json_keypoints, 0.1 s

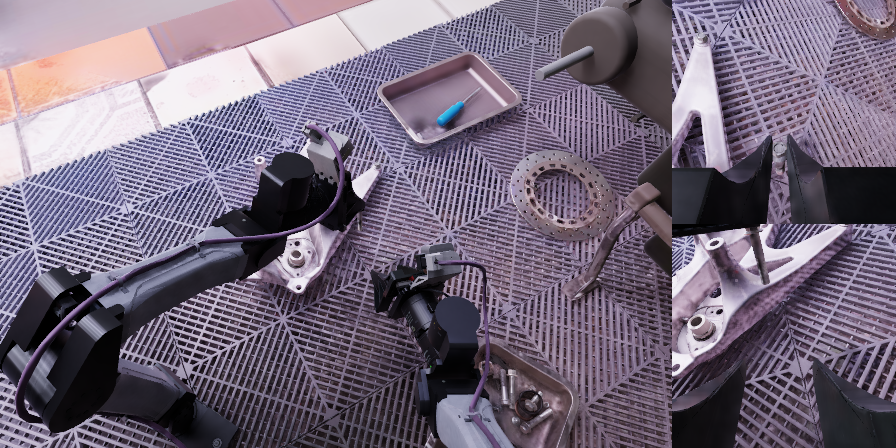R 373 43 124, 64 75 -19, 71 -66 -25, 50. L 443 146 173, 88 -29 -37, -18 -93 31, 10. Camera 76 -23 804, 43 25 -87, 50 -86 0
{"right": {"points": [296.4, -47.3, 146.5, 347.9, 65.7, 132.7, 397.4, 19.5, 115.6]}, "left": {"points": [337.1, 181.0, 216.3, 440.4, 131.6, 177.3, 445.9, 160.0, 167.8]}}

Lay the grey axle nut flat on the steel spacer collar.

{"right": {"points": [298.3, -74.3, 137.8, 358.2, 32.3, 111.6, 403.2, -19.9, 96.7]}, "left": {"points": [366.1, 198.9, 223.9, 475.7, 163.0, 189.3, 478.6, 182.1, 184.4]}}
